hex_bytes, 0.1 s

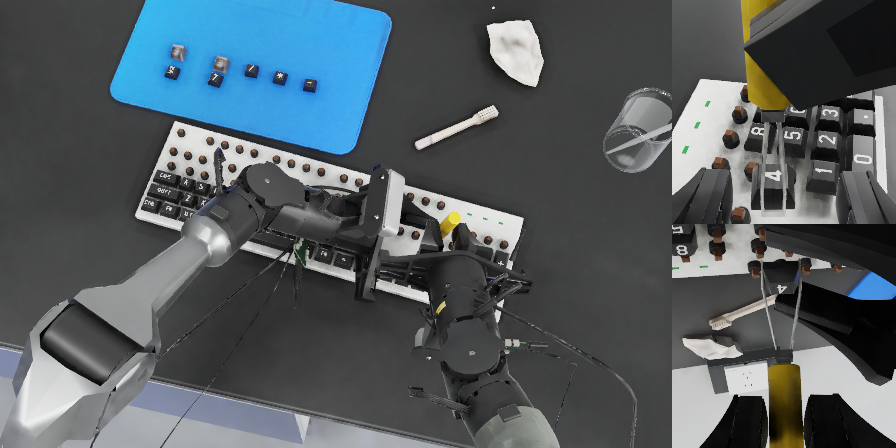R 121 860 324, -1 54 84, -99 -14 7, 13. L 104 931 335, 88 47 -10, -15 7 -99, 40. Camera 990, 0 93 36, 100 0 0

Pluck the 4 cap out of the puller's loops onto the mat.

7FD7FE8037FC7F980BFFF7FD7FA7FB800800800FFF
